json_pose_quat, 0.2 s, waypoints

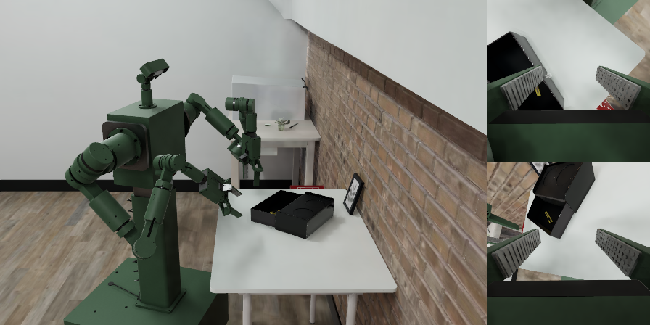R 459 -67 128, 44 60 -67, 29 -80 -52, 85. L 423 193 118, 0 0 -100, -72 69 0, 85. Base. Head 0 50. Camera 968 -1598 893, -29 89 -34, 95 31 0
{"right": {"position": [0.459, -0.067, 0.128], "rotation": [0.307, -0.911, -0.069, -0.265], "gripper": 0.085}, "left": {"position": [0.423, 0.193, 0.118], "rotation": [0.001, 0.394, -0.919, -0.001], "gripper": 0.085}, "base": [0.000, 0.000, 0.000], "head": [0.000, 0.871]}

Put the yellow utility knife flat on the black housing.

{"right": {"position": [0.459, -0.066, 0.128]}, "base": [0.010, -0.002, 0.003], "head": [0.000, 0.869]}
